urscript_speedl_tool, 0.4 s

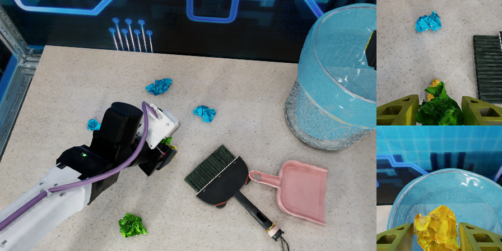R 342 384 349, 10 44 89, 99 -1 -11, 39. L -53 647 274, 50 73 47, 69 -1 -72, 37. Camera 759, 1 90 44, 100 -1 0

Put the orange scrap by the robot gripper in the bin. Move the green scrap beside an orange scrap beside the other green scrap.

speedl(in_tool([-0.094, 0.061, 0.161, -0.09, -0.34, 0.05]), a=5) # right
rq_move(161) # right
speedl(in_tool([-0.077, 0.075, -0.070, -0.18, -0.09, 0.19]), a=5) # left
rq_move(167) # left
